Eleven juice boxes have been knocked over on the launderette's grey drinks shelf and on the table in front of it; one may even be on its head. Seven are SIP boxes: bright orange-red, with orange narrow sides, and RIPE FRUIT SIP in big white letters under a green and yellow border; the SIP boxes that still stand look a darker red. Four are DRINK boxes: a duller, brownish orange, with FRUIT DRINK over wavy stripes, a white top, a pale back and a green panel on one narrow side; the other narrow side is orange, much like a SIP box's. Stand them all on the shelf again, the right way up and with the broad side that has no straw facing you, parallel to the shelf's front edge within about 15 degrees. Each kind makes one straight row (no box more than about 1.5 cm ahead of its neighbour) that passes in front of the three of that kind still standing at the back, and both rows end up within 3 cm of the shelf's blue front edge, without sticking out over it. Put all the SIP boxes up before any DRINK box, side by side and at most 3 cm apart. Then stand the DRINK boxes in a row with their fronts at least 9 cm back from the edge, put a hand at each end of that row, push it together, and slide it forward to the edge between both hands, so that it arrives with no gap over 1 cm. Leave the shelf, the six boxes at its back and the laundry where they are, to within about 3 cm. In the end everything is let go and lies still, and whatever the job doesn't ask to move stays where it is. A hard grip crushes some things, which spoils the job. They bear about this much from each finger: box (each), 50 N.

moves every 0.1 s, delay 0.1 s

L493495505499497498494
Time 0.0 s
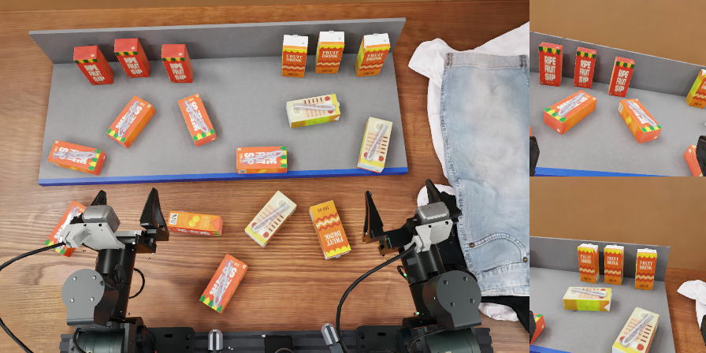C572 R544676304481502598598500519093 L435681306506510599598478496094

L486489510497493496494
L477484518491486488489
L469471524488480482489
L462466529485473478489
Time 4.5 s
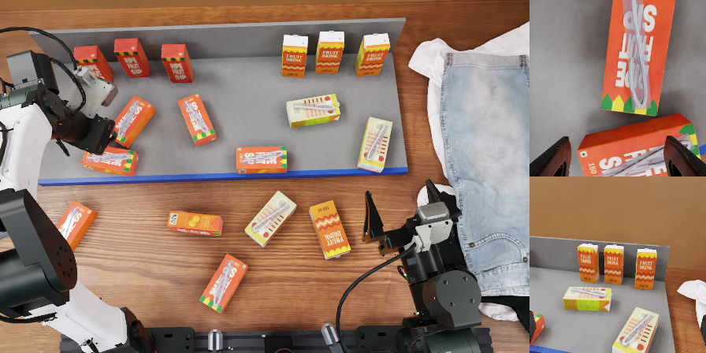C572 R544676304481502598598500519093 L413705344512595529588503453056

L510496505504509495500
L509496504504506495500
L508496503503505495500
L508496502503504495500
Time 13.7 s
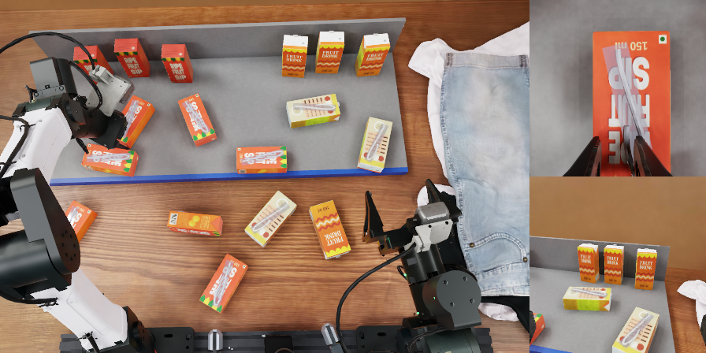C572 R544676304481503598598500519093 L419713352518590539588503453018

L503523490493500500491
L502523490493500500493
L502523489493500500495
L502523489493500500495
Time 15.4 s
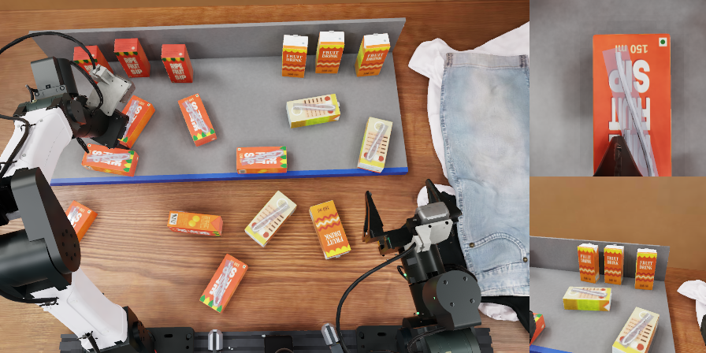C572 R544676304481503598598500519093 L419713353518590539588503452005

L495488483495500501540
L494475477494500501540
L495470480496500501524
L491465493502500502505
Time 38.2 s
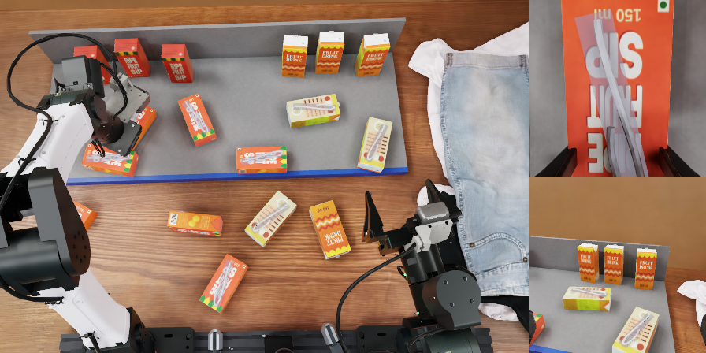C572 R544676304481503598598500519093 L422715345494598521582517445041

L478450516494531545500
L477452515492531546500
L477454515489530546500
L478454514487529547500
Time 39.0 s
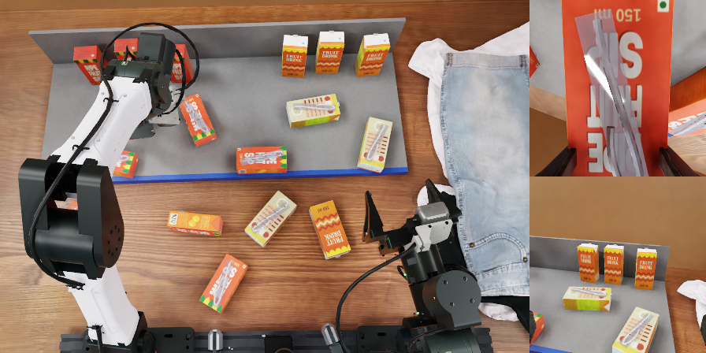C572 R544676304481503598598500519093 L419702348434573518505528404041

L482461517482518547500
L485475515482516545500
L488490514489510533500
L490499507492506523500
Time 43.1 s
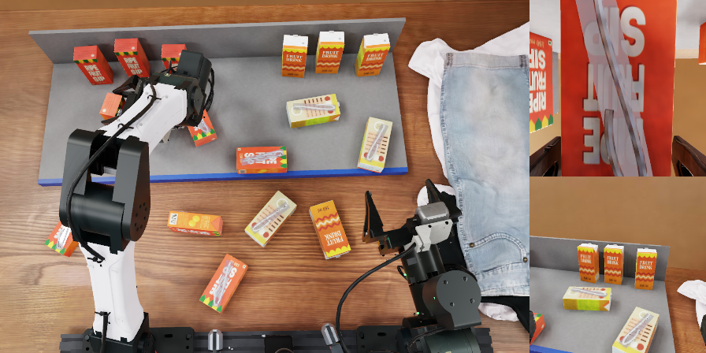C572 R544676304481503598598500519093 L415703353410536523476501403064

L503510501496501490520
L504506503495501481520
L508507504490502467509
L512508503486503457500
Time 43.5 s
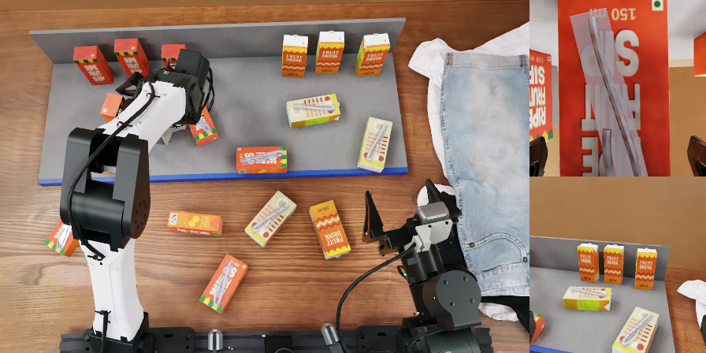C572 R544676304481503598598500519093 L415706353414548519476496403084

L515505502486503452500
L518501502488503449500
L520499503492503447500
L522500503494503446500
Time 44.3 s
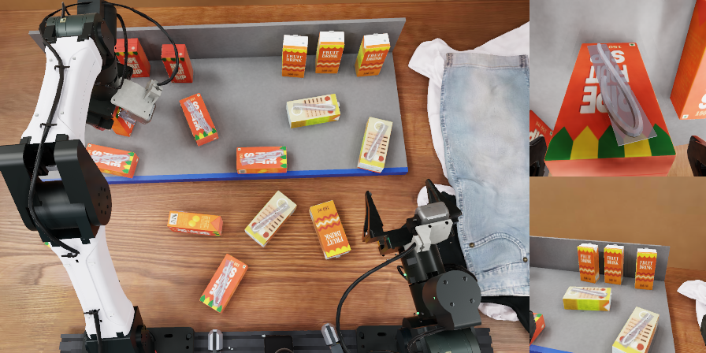C572 R544676304481503598598500519093 L415704352483599501477497403084

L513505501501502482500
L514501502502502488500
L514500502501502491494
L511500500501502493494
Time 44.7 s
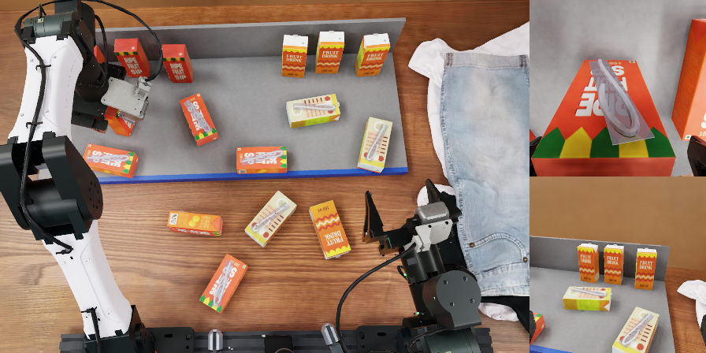C572 R544676304481503598598500519093 L416705352493600500477499403081

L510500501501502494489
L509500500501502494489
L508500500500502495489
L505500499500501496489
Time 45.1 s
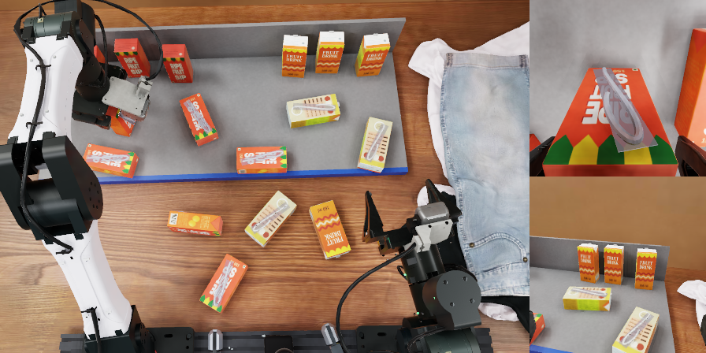C572 R544676304481503598598500519093 L418705352497600501476500403066

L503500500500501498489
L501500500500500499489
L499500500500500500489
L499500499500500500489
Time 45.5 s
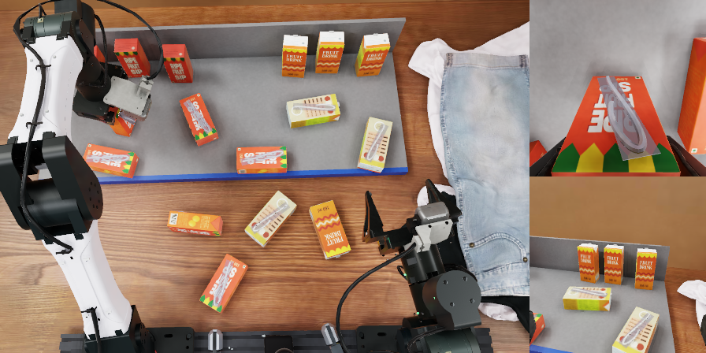C572 R544676304481503598598500519093 L419705352499600501475501403049

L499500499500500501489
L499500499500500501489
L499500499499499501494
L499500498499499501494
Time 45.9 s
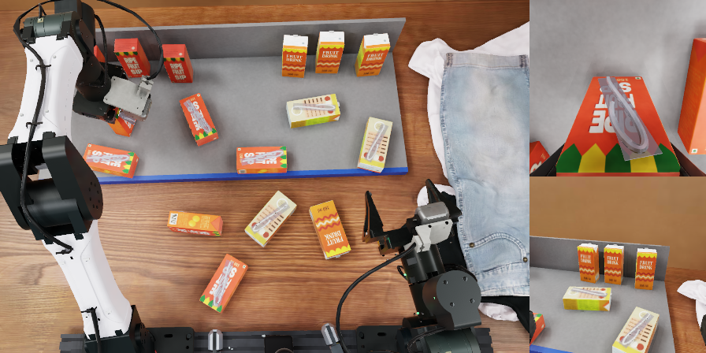C572 R544676304481503598598500519093 L419705352499600501475501403046

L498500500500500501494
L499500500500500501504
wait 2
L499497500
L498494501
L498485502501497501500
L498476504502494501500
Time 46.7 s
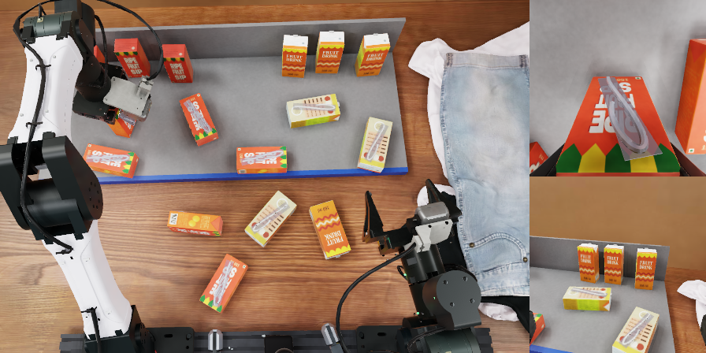C572 R544676304481503598598500519093 L419703351500600499476499403046

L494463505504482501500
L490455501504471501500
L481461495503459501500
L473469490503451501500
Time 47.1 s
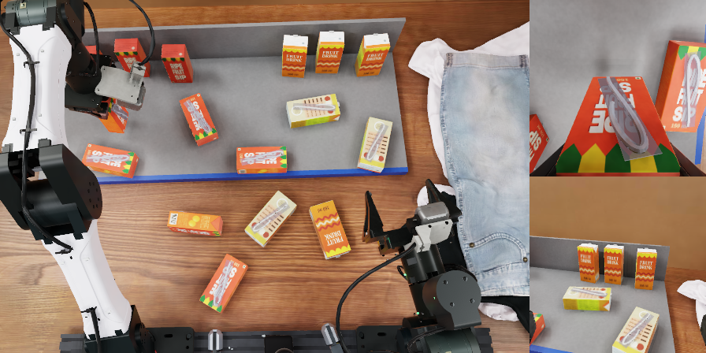C572 R544676304481503598598500519093 L417692350499600499496499400046

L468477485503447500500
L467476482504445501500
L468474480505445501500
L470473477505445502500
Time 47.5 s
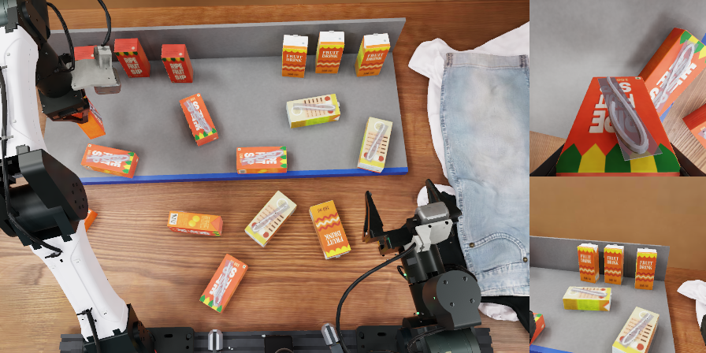C572 R544676304481503598598500519093 L405690345500600497547497412046

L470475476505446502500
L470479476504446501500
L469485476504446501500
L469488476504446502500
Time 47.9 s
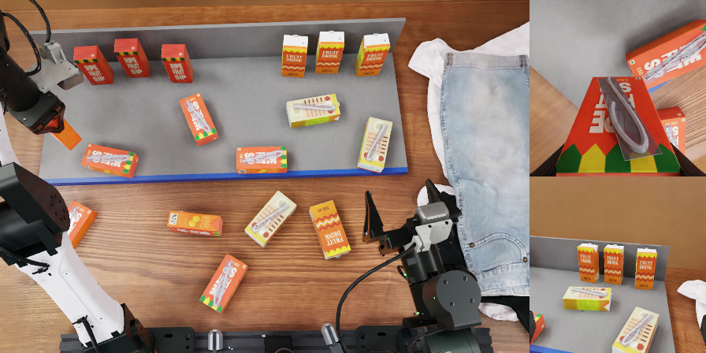C572 R544676304481503598598500519093 L393687336501600496589498455046

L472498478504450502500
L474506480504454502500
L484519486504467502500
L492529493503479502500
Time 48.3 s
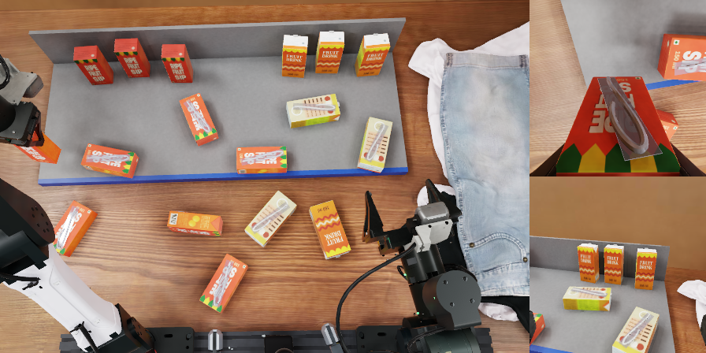C572 R544676304481503598598500519093 L384693331500600498600500492046

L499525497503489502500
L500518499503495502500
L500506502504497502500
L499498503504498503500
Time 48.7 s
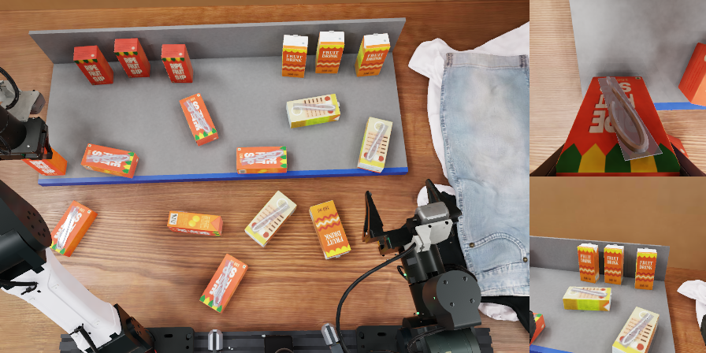C572 R544676304481503598598500519093 L384705330501600497600499500046

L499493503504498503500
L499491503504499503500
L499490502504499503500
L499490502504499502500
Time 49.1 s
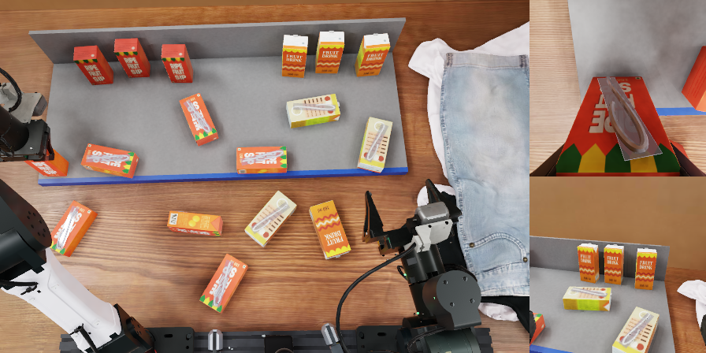C572 R544676304481503598598500519093 L384705330500600498600500500046

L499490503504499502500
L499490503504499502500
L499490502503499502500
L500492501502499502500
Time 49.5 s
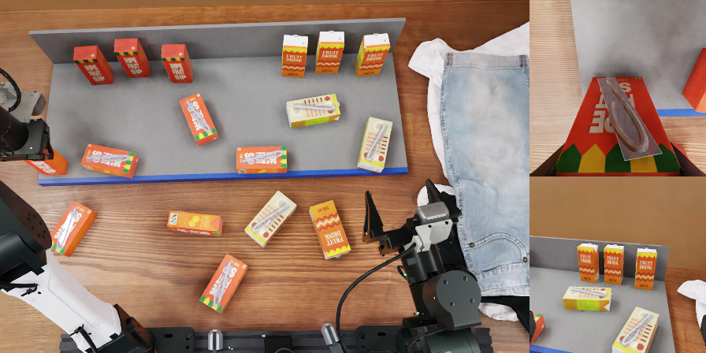C572 R544676304481503598598500519093 L383704331499600500600501501047

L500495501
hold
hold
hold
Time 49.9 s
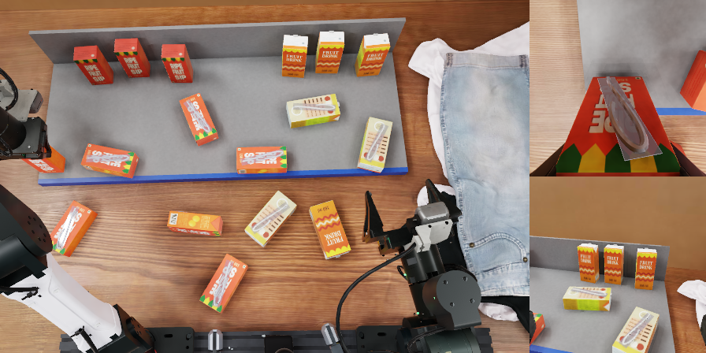C572 R544676304481503598598500519093 L383703331499600501600501502047

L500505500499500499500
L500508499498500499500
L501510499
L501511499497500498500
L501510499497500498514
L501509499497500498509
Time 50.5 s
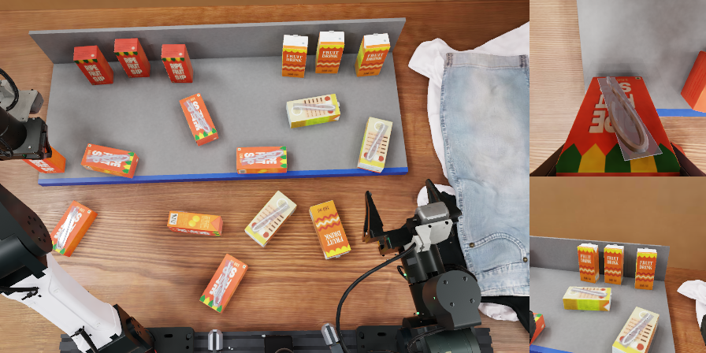C572 R544676304481503598598500519093 L383703331499600501600501502051

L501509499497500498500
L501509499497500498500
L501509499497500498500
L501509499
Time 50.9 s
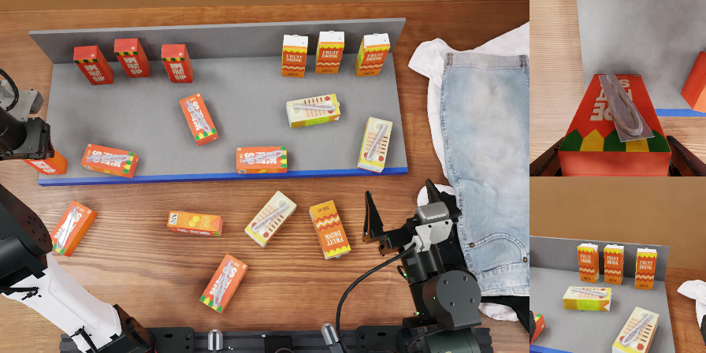C572 R544676304481503598598500519093 L383704331499600501600501502056

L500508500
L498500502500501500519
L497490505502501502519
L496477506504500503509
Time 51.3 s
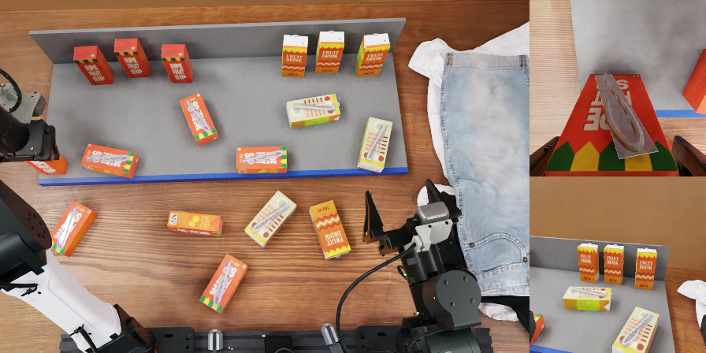C572 R544676304481503598598500519093 L383705331500600499600500502074

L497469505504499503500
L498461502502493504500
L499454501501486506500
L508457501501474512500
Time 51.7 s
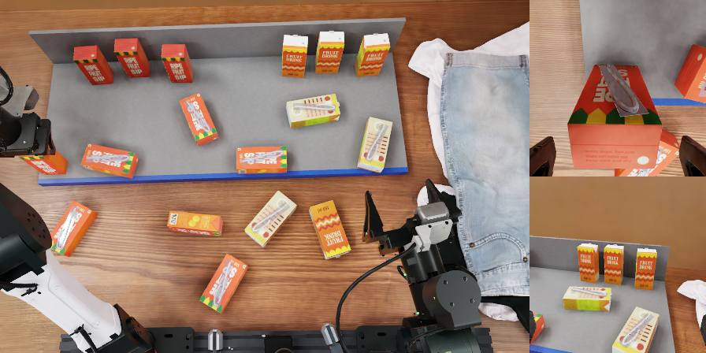C572 R544676304481503598598500519093 L383696330499600497600501508074

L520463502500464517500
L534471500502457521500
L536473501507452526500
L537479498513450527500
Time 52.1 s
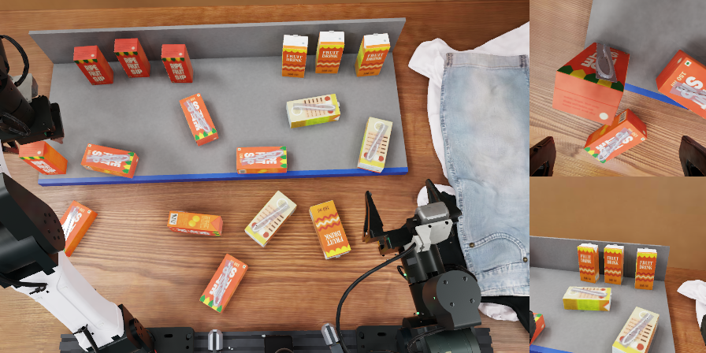C572 R544676304481503598598500519093 L395689331482598491587520544074

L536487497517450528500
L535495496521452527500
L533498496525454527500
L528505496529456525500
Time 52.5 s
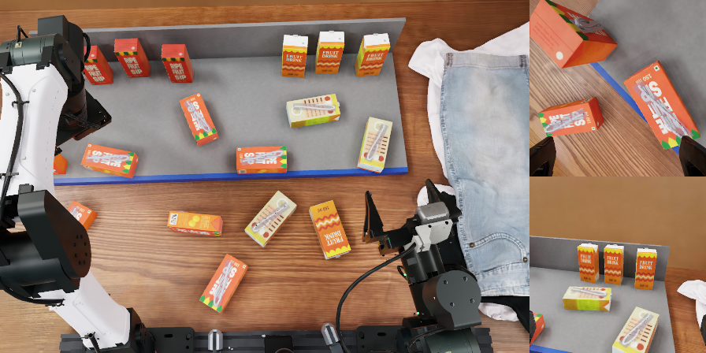C572 R544676304481503598598500519093 L408690331463593494559529575074

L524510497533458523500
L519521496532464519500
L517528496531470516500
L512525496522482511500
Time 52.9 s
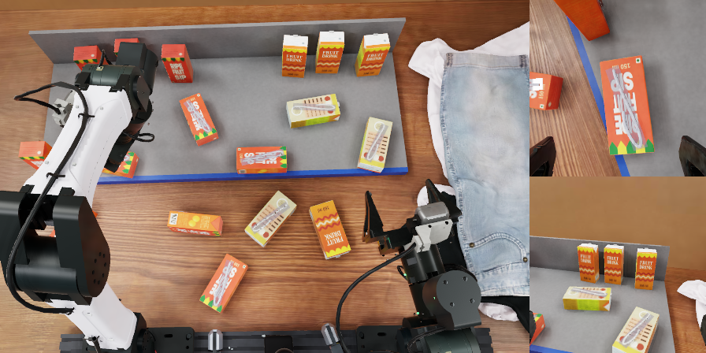C572 R544676304481503598598500519093 L419701331446584506524508597074

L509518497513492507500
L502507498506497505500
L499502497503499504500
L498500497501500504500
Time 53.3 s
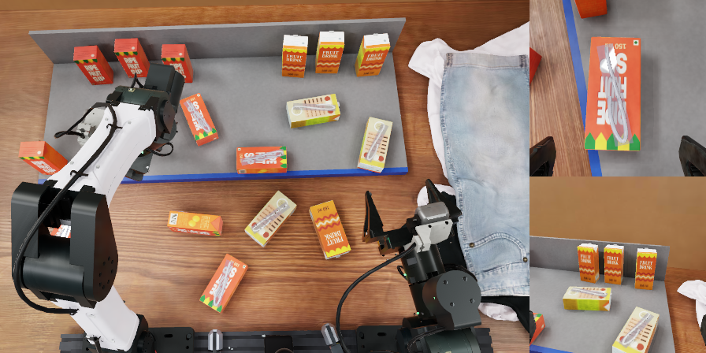C572 R544676304481503598598500519093 L421704331443582510518501598074

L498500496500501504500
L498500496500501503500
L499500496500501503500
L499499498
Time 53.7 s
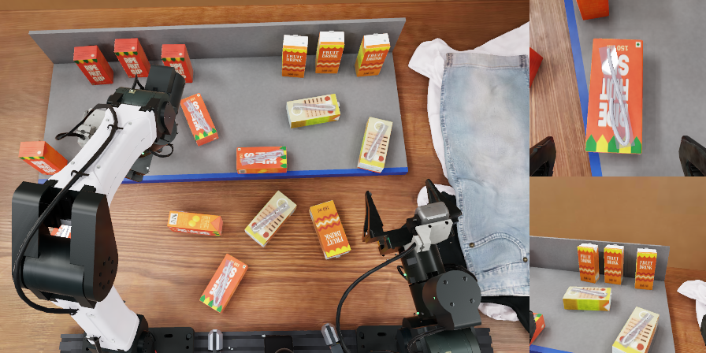C572 R544676304481503598598500519093 L420704330442581509518502598074

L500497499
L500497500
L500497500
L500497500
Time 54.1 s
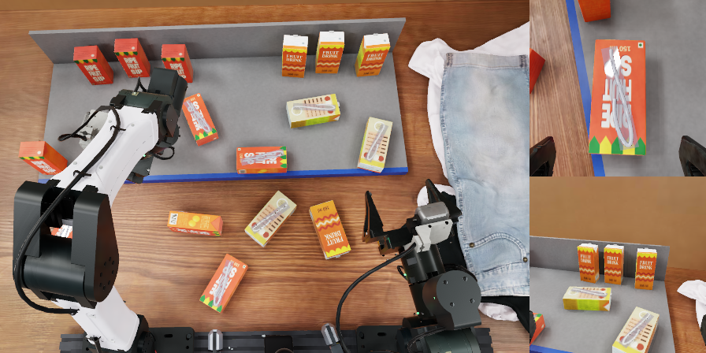C572 R544676304481503598598500519093 L420704330441580510519502598074

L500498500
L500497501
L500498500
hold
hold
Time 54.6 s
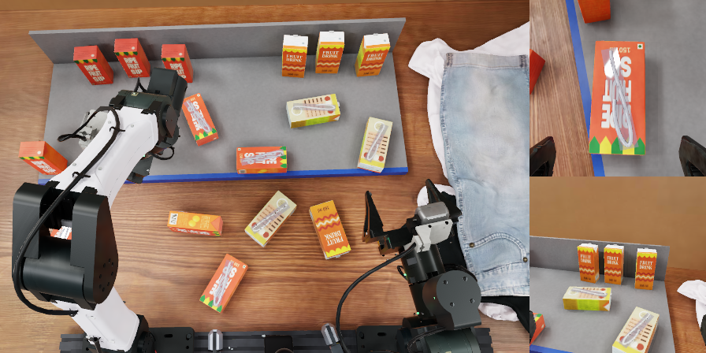C572 R544676304481503598598500519093 L420704330441580510519501598074

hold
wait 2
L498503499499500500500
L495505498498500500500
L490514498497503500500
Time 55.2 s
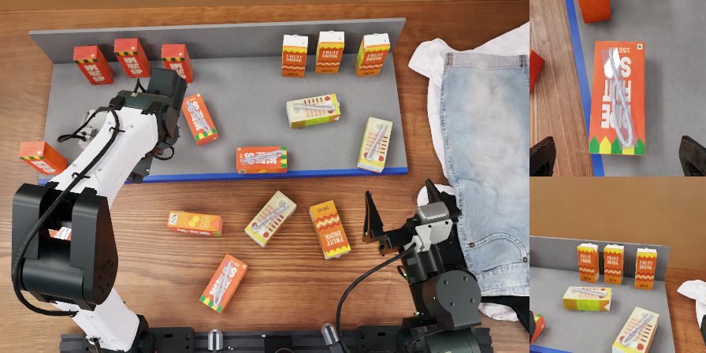C572 R544676304481503598598500519093 L420704330441580511519501598074

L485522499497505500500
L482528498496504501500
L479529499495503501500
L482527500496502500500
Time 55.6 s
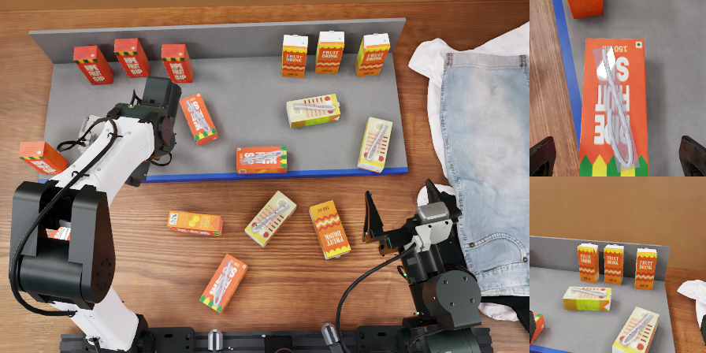C572 R544676304481503598598500519093 L417711332442580516521497598074

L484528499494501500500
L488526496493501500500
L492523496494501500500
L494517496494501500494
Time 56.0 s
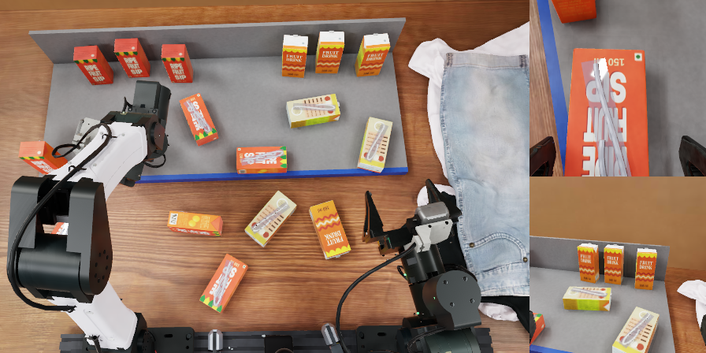C572 R544676304481503598598500519093 L413715333441579517522495598074

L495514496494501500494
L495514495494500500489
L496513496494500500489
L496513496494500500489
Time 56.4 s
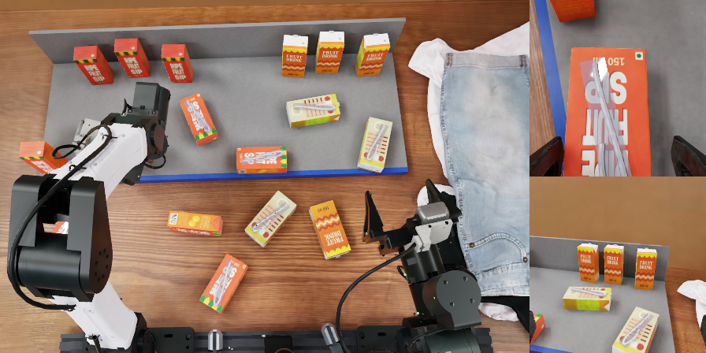C572 R544676304481503598598500519093 L413716333441579516522497598058

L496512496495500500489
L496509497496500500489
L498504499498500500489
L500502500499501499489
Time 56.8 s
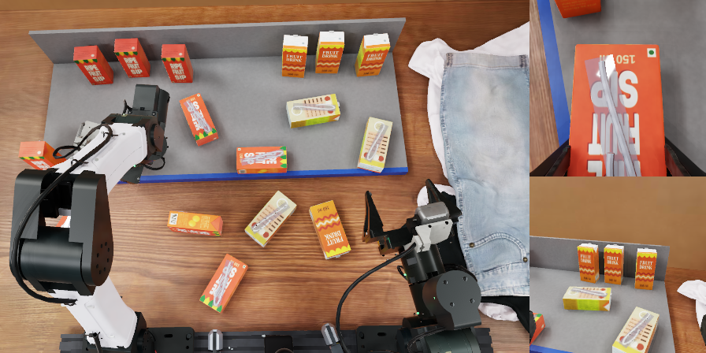C572 R544676304481503598598500519093 L412718332441580513522500598044

L500502500499500499489
L500502500499500499489
L500502500499500499489
L500502500499500499494
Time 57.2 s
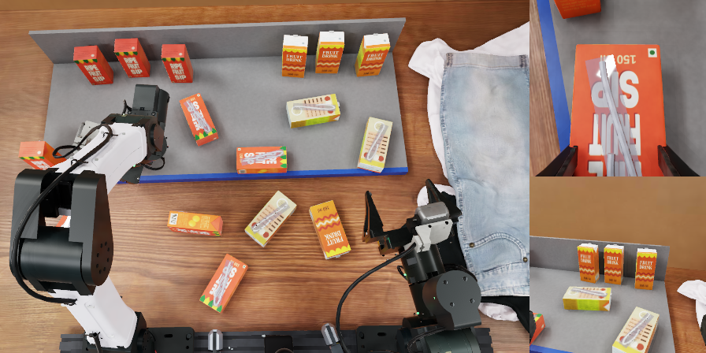C572 R544676304481503598598500519093 L412718332441580513522500598040

L500502500499500499494
L500502500499500499494
L500502500500500499504
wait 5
L501502500
L500495503501501500500
L500489505
L501481505496507502500
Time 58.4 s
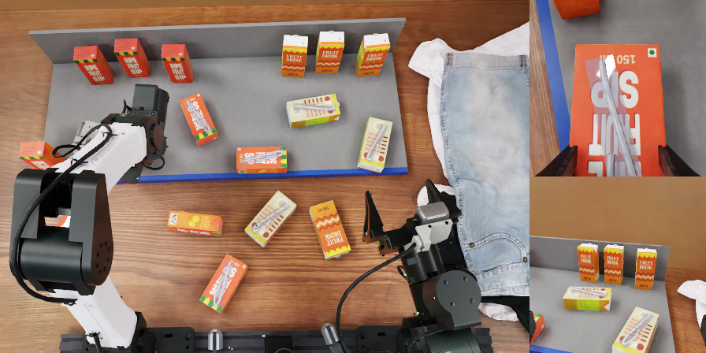C572 R544676304481503598598500519093 L412718332441580513523501597041

L502472506492513504500
L502469507484525507500
L501466510479534510500
L500465511475539512500
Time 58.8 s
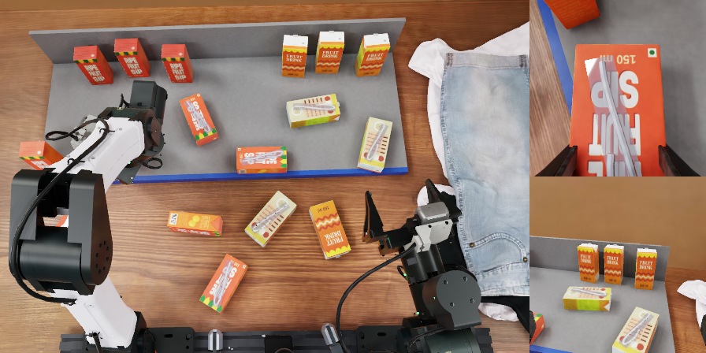C572 R544676304481503598598500519093 L412716330442581507540521589041

L499465511473541513500
L498464511472542514500
L497464511471543515500
L498464511470543515500
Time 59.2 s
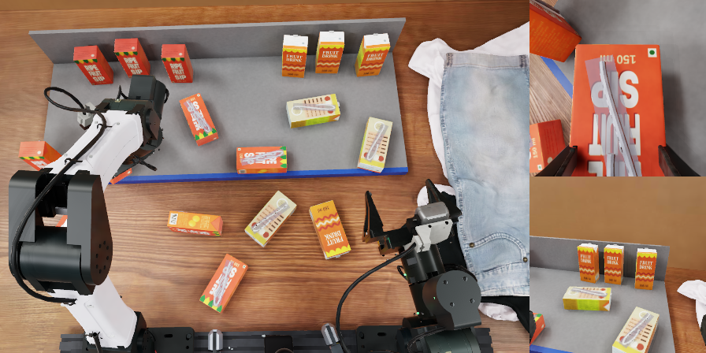C572 R544676304481503598598500519093 L412712330439579503568549555041

L499464512469543515500
L499465512469543514500
L499467512468543514500
L498469511467542514500
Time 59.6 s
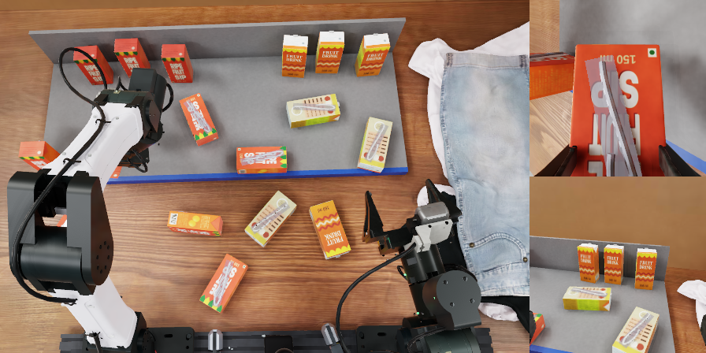C572 R544676304481503598598500519093 L411707331434575501575566495041

L498469511466542514500
L498469512466541513500
L497468511465540513500
L496469512464540512500
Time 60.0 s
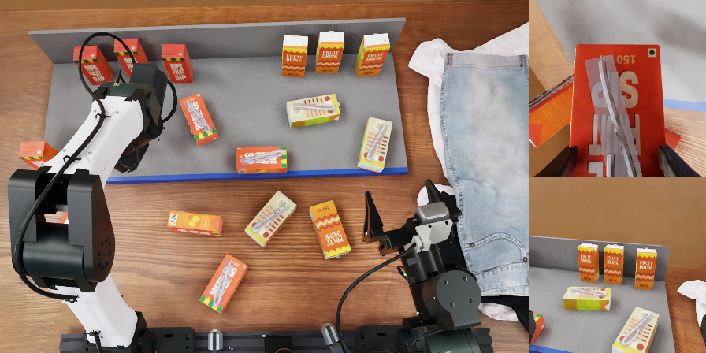C572 R544676304481503598598500519093 L410704331431572499562559449041

L495470512464539512500
L494475512463539511500
L494481511463538511500
L495489509464535511500
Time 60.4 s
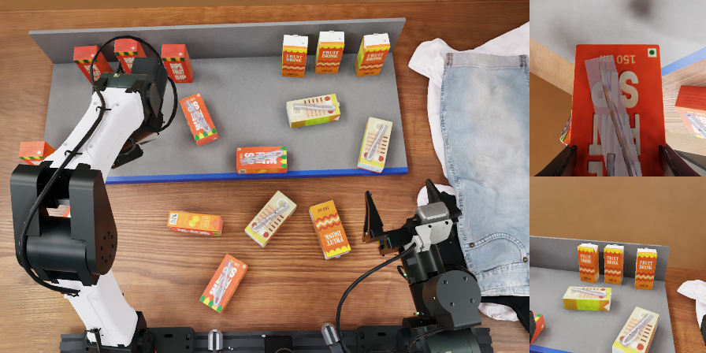C572 R544676304481503598598500519093 L409702331427568497533532411041

L496494508465533510500
L498499508476525509500
L500503508486518508500
L500502507495511507500
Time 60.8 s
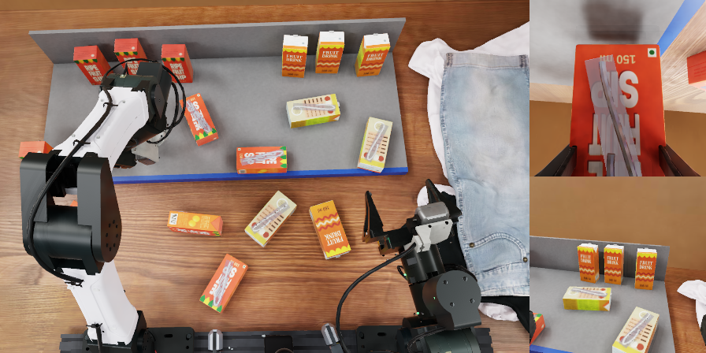C572 R544676304481503598598500519093 L408707332424565497508504400041

L501501502498506506500
L501495502501504506500
L501491503503503506500
L501491503503503506500
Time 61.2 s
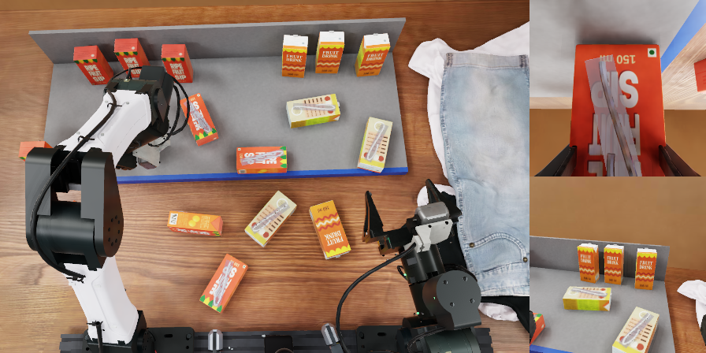C572 R544676304481503598598500519093 L408709332423564497504500400041

L502490502503503505500
L502490502503502505500
L502491502503502504500
L502491502503501503500
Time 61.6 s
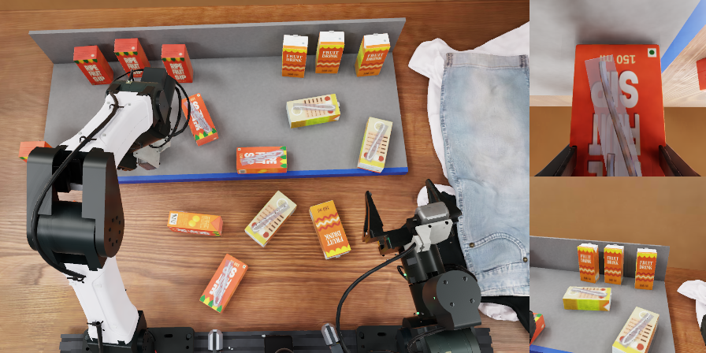C572 R544676304481503598598500519093 L408709332422562498503500400041

L501492502503501502500
L500492502503500501500
L500493501
L500493501
